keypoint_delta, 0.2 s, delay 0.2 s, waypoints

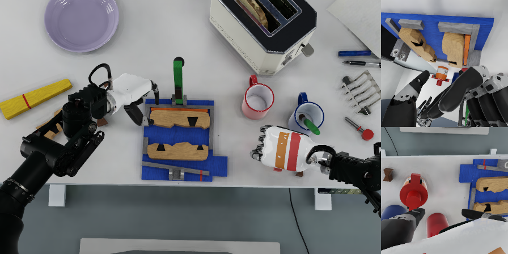R 172 1096 193, -21 98 5, -98 -21 2, 47, tips -51 99 198, -57 165 213, -54 106 159, -75 108 152, -95 111 146. L -88 1176 307, 69 64 -33, 21 25 94, 45, tips 34 104 189, 38 180 197, 42 129 142, 58 138 132, 77 145 123. Camera 1260, 0 97 22, 100 0 0

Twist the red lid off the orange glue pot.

R528528511492499492502499500t500501500 L499498507500502506497498495t500501500i500499500r500500500
